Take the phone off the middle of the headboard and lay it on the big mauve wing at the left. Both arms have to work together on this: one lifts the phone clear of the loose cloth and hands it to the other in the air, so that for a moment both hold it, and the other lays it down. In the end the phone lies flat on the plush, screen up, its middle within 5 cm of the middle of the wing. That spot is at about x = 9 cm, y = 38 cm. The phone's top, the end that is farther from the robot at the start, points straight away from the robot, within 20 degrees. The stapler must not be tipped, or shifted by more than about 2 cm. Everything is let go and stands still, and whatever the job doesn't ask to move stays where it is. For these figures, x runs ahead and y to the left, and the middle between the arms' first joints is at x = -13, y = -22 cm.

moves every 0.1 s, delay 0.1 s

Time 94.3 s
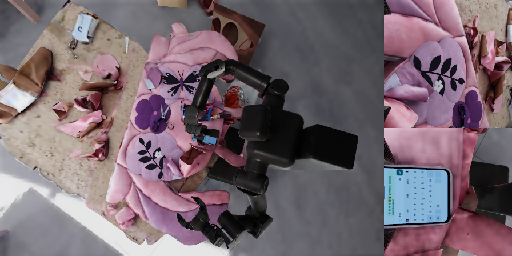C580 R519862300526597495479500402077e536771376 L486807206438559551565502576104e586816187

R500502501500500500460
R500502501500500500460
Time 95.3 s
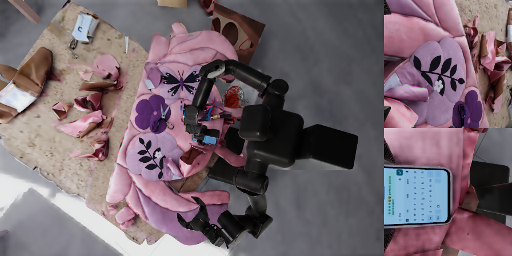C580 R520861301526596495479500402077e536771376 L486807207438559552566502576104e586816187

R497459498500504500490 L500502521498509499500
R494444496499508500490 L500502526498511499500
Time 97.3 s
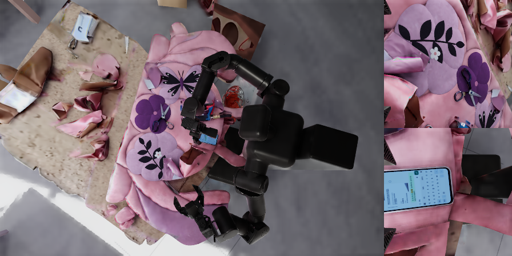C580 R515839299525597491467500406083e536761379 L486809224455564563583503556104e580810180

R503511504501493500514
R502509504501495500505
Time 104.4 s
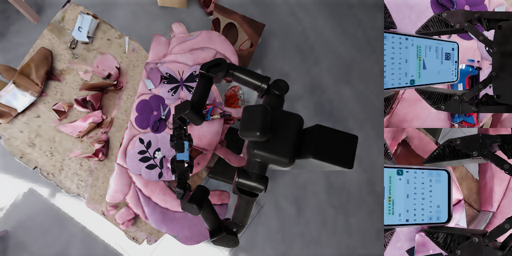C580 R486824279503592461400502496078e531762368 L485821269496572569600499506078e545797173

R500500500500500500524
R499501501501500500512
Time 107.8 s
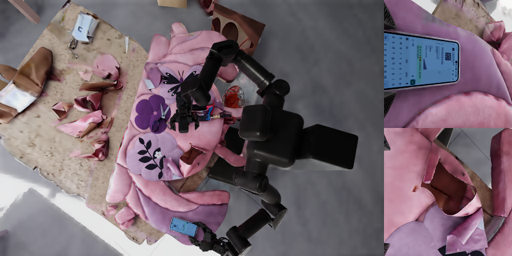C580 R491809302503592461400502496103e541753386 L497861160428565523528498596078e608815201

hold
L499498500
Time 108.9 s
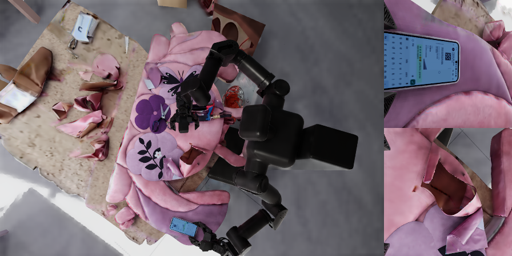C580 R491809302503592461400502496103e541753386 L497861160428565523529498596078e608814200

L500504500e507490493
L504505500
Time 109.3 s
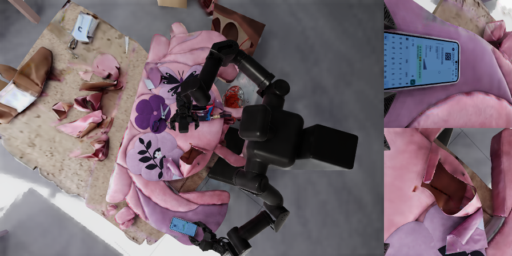C580 R491809302503592461400502496103e541753386 L497862160427565523529498596078e609812199

L501504500e504493495
L501505500e505491494
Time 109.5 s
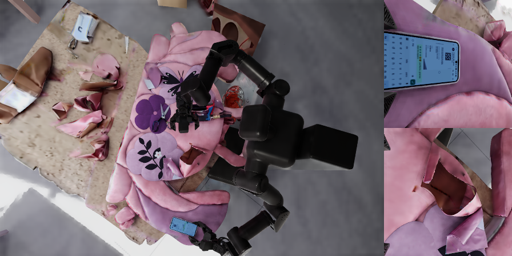C580 R491809302503592461400502496103e541753386 L496862160427564523528498596078e610811198

L503506500
L503506499
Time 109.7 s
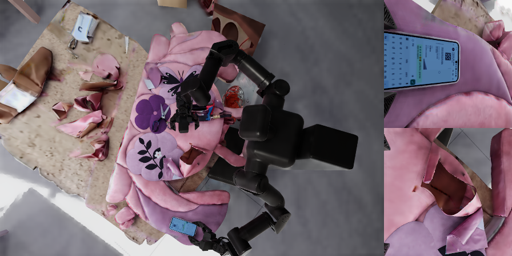C580 R491809302503592461400502496103e541753386 L496862160427564523529499596078e610810197

L500500500500500500490
hold
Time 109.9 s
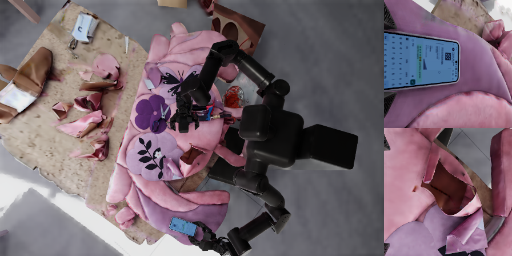C580 R491809302503592461400502496103e541753386 L496862160427564523529499596078e610810197

hold
hold
L501501500500500500520
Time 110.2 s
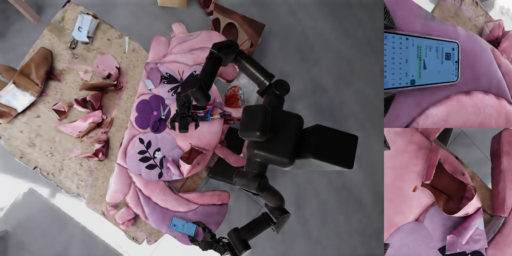C580 R491809302503592461400502496103e541753386 L496862160427564523529499596078e610810197

L501501500500500500520
L501501500500500500517
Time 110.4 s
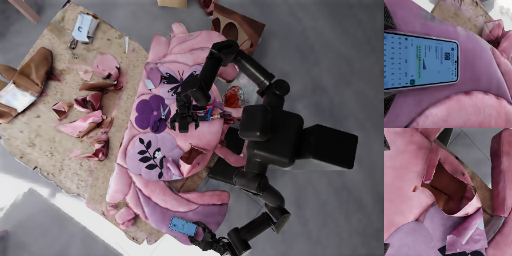C580 R491809302503592461400502496103e541753386 L496862160427564523529499596088e610810197

L501501500500500500509
hold
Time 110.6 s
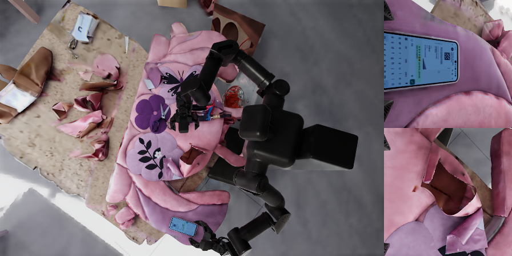C580 R491809302503592461400502496103e541753386 L496862160427564523529499596095e610810197

hold
hold
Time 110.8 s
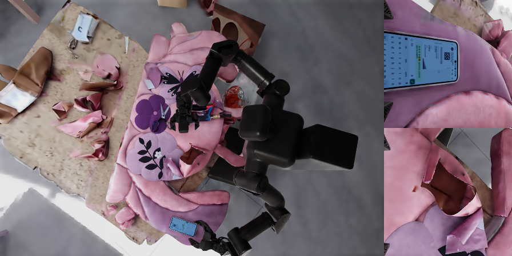C580 R491809302503592461400502496103e541753386 L496862160427564523529499596096e611810197

hold
L506489498500500500507
L512478496500500500507
L518465492500500500506
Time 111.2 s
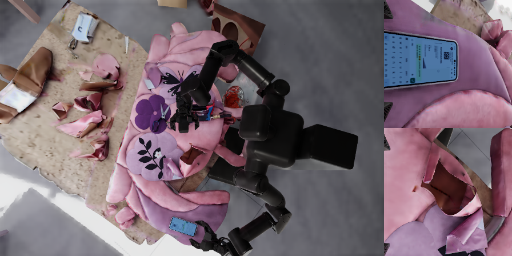C580 R491809302503592461400502496103e541753386 L498858159427564524530499596100e612809197

L523458491
L521461491e518476495
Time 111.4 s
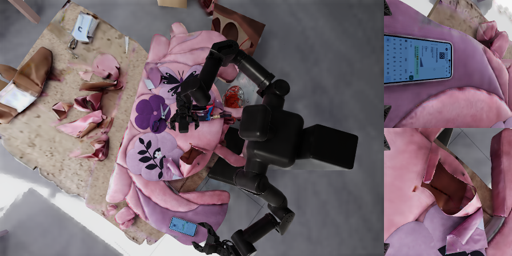C580 R491809302503592461400502496103e541753386 L503849158427564524530498595103e615805197

L517469493e516477496
L511485495
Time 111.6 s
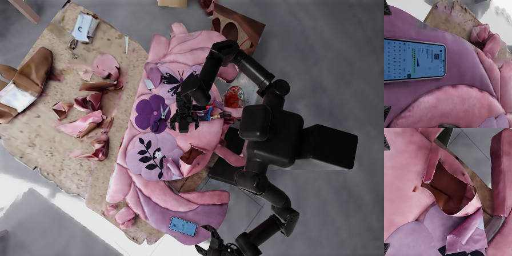C580 R491809302503592461400502496103e541753386 L506843156427563524530498596103e618802196

L504495498
hold
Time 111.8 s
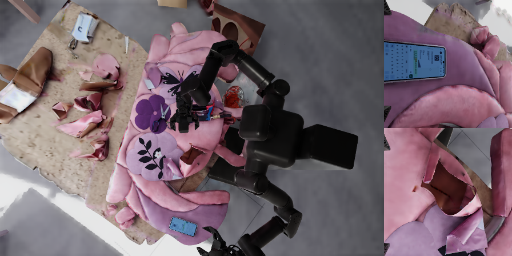C580 R491809302503592461400502496103e541753386 L507842156427564523529499596103e619800196

hold
hold
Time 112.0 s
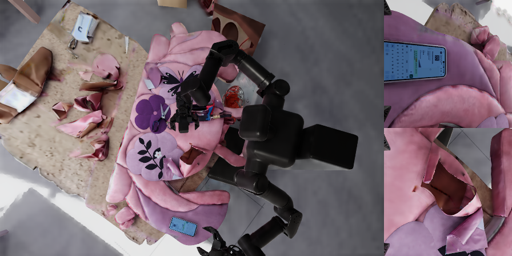C580 R491809302503592461400502496103e541753386 L507841156427564523529499596103e619800196

hold
hold
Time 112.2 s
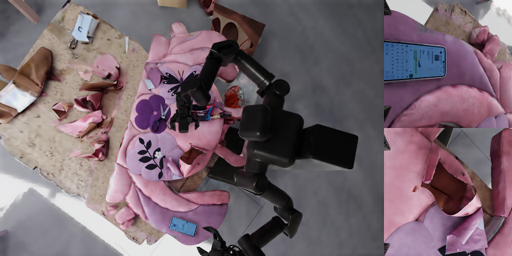C580 R491809302503592461400502496103e541753386 L507841156427564523529499596103e619800196

hold
hold
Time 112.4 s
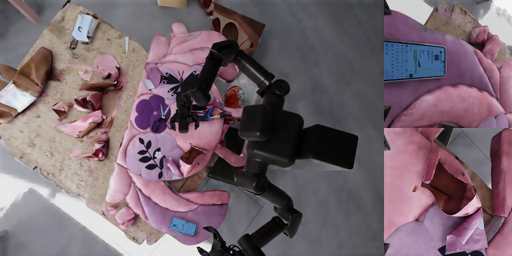C580 R491809302503592461400502496103e541753386 L507841156427564524530499596103e619800196

hold
hold
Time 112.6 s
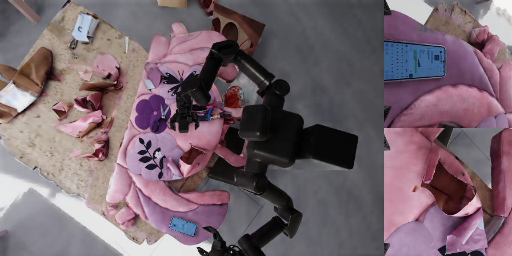C580 R491809302503592461400502496103e541753386 L507841156427564524530499596103e619800196

hold
hold
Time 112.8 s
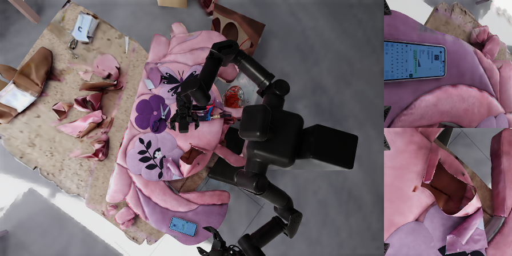C580 R491809302503592461400502496103e541753386 L507841156427564524530499596103e619800196

hold
hold
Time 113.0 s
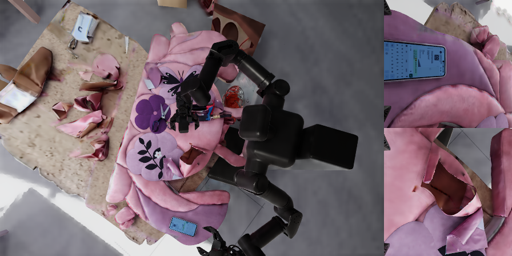C580 R491809302503592461400502496103e541753386 L507841156427564524530499596103e619800196

done
